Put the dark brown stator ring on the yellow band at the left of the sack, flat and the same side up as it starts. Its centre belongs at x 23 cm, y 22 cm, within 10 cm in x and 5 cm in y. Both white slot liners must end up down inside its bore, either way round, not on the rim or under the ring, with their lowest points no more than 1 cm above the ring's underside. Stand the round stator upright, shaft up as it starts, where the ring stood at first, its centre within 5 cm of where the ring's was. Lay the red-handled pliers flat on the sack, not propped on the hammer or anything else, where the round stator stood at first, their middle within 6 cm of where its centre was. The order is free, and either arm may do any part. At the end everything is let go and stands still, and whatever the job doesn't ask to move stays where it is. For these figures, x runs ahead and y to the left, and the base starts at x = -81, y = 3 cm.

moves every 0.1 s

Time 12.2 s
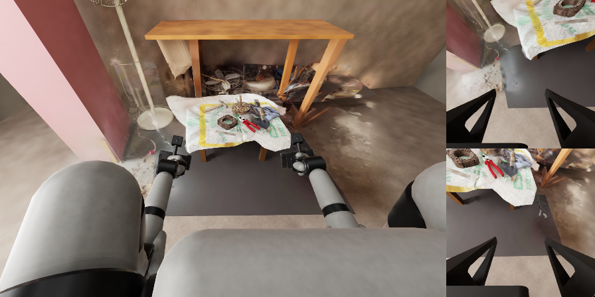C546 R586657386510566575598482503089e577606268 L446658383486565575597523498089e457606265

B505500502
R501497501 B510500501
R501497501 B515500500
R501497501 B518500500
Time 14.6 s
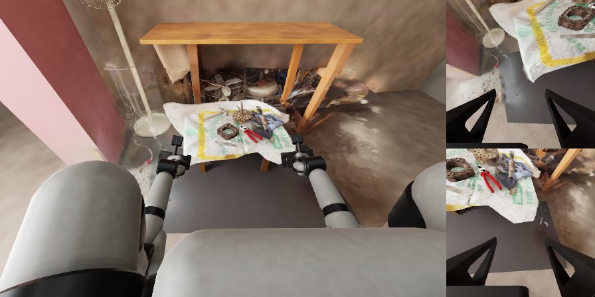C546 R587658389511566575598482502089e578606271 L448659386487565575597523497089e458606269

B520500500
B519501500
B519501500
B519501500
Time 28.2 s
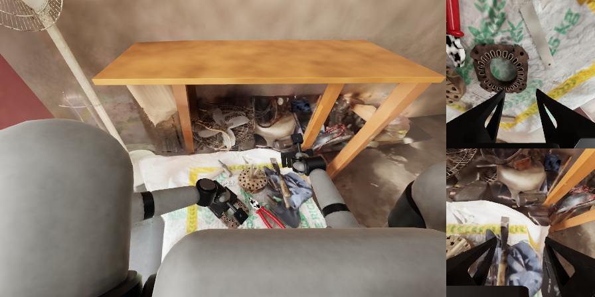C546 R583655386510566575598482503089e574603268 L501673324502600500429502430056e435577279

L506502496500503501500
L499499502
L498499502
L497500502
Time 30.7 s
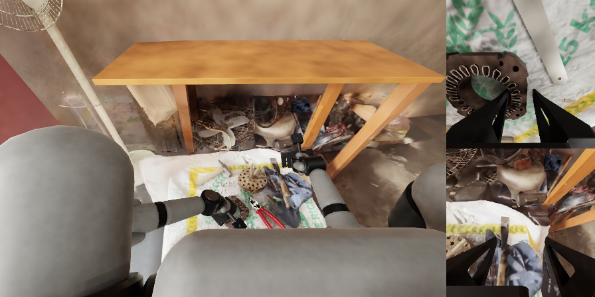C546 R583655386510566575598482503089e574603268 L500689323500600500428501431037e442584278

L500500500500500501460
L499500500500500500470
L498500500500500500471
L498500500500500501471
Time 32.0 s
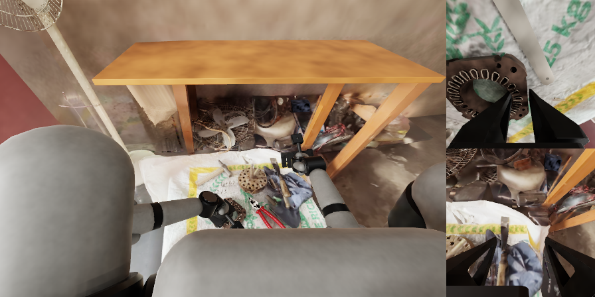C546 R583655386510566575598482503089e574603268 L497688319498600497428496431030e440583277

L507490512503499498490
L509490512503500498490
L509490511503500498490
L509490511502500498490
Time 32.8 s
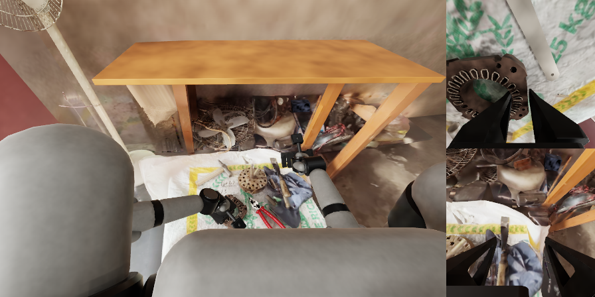C546 R583655386510566575598482503089e574603268 L499685322499600499428499431030e440582278

L502498501
hold
hold
hold
L483491501501496500490
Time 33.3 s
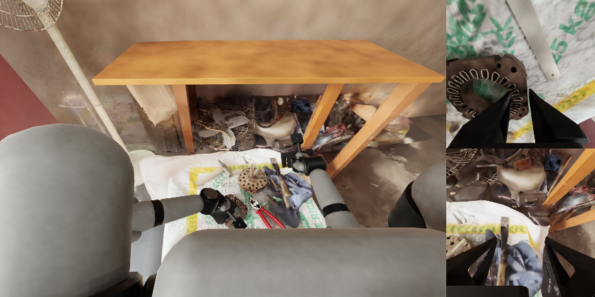C546 R583655386510566575598482503089e574603268 L499685322500600499428499430030e439582278

L467482501500493500490
L446485503501485501490
L429496505501477502490
L424502502500475503490
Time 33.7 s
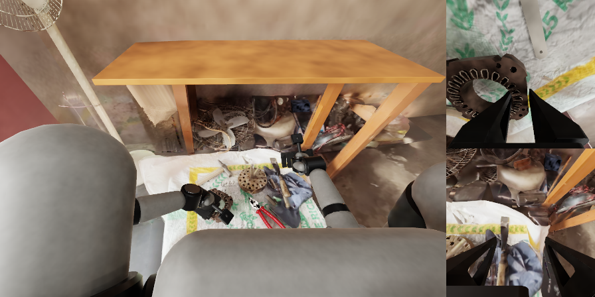C546 R583655386510566575598482503089e574603268 L481679324501600500446501416030e429575273

L429504494499476502490
L445510491499483501490
L456513494500489500490
L473518496500495500490
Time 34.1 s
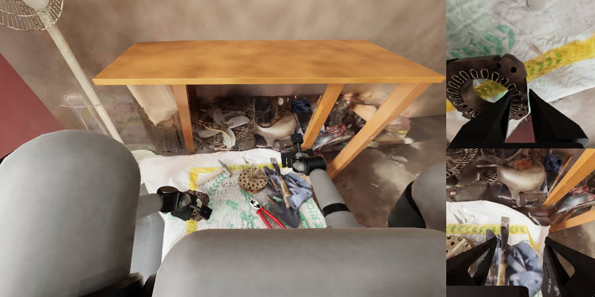C546 R583655386510566575598482503089e574603268 L461682323500600500467500406030e424572268

L485520496
L495519495
L502515496
L500508499
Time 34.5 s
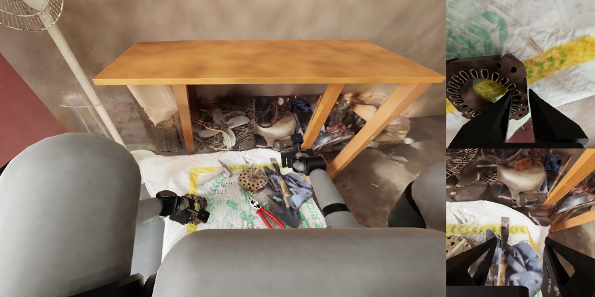C546 R583655386510566575598482503089e574603268 L461688322500600498468499405030e425575268

L495504501
L492502500
L492502499
L494502499
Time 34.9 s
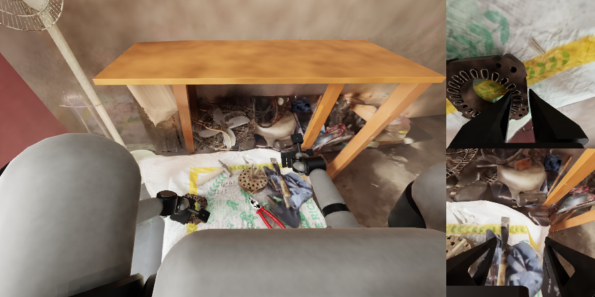C546 R583655386510566575598482503089e574603268 L460688323500600499468499405030e425576268

L494502498
L494502498
L496501499
L497500499
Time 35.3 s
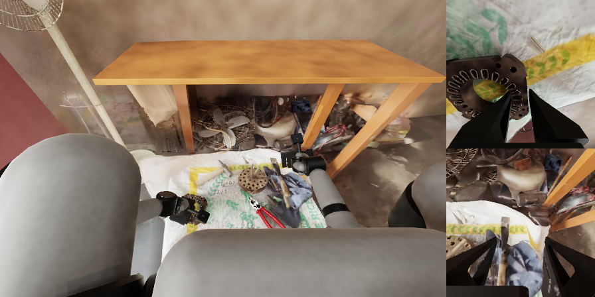C546 R583655386510566575598482503089e574603268 L460688322500600499467499406030e425576268

hold
hold
hold
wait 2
L501500500500500500522
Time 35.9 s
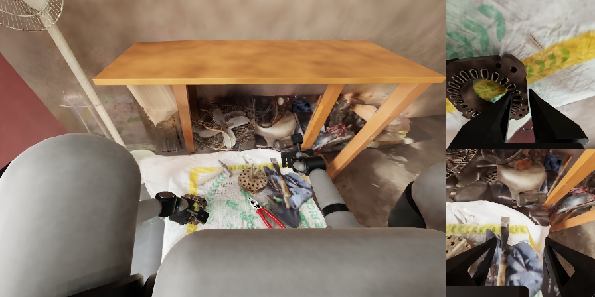C546 R583655386510566575598482503089e574603268 L459688322500600499467499406030e425575268

L501500500500500500522
L500500500500500500520
L497505492
L498505491497499501500
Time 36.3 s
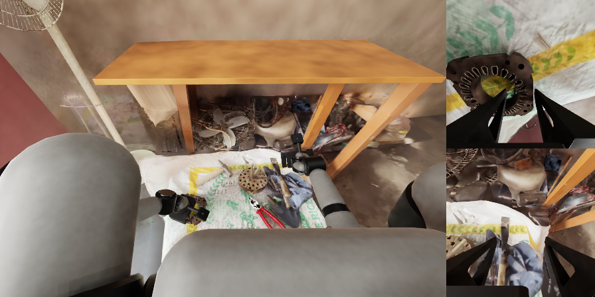C546 R583655386510566575598482503089e574603268 L460687325500600502467502406050e425575268

L499504492
L499503495
L500490497
L500477497
L513469493499505500500
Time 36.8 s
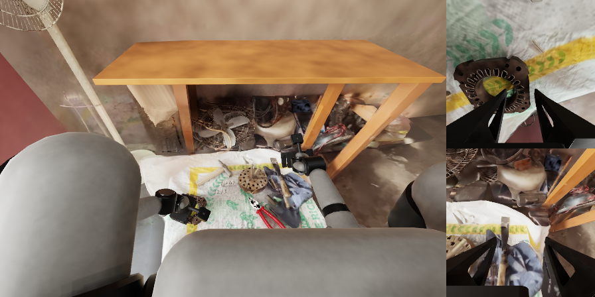C546 R583655386510566575598482503089e574603268 L462682323501600501466501406050e424573268

L520468493500508501500
L544481484500523500500
L557492481500536501500
L568497478500543500500
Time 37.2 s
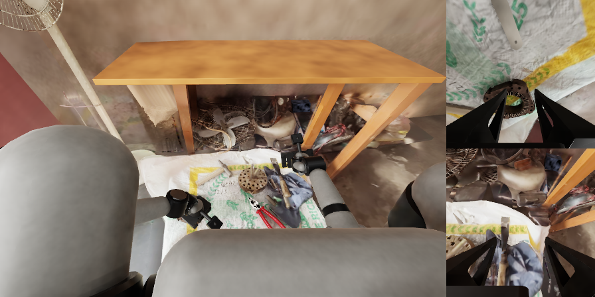C546 R583655386510566575598482503089e574603268 L479676315500600500434500424050e425570270

L570496481500543499500
L566496484501542500500
L565497483501542500500
L568497481500542499500
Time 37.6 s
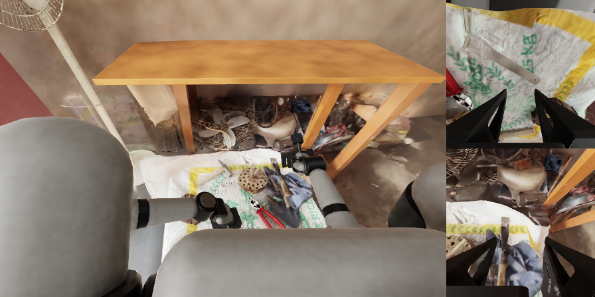C546 R583655386510566575598482503089e574603268 L506676307501600499403501475050e435575278

L569496481500542500500
L567498483501539500500
L567500483501535499500
L542514490501520499500
